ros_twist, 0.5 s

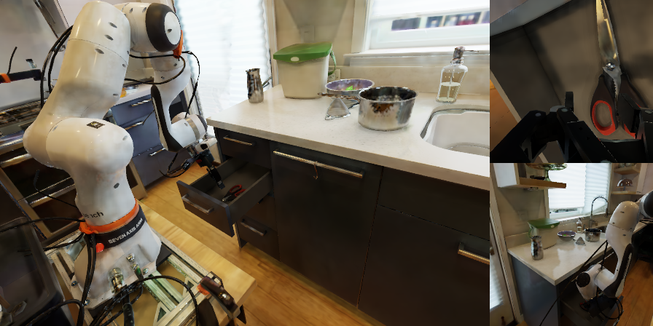R 432 135 -228, 1 -48 -88, 42 80 -43, 46. Camera -94 -567 377, 61 61 -51, 65 -75 -14

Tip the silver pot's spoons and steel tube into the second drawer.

twist: {linear: {x: 0.031, y: -0.026, z: 0.268}, angular: {x: 0.00, y: 0.00, z: 0.00}}
gripper: {position: 0.046}
